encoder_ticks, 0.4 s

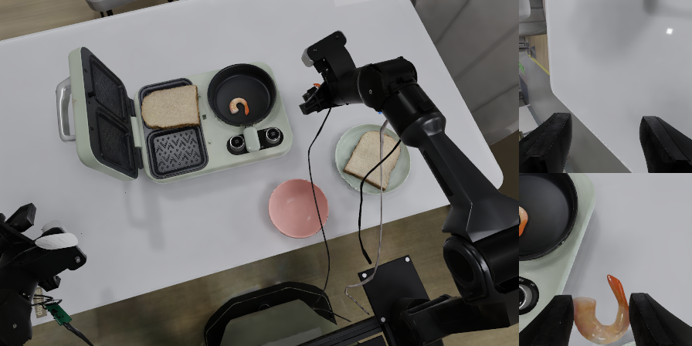R joints 7 103 -89 8 48 -16, 468 -222 173, 51 14 -85, 31 -95 3, 39. L joints 11 65 -41 -7 20 98, 326 338 196, 77 11 -63, -63 -6 -77, 49. Camera 146 -15 763, 30 -7 -95, -25 -97 -1
2129,3216,1035,2135,2596,1863,39,2177,2784,1583,1967,2275,3165,49

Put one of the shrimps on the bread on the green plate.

2023,3152,1202,2355,2501,1571,38,2177,2784,1583,1967,2275,3165,49
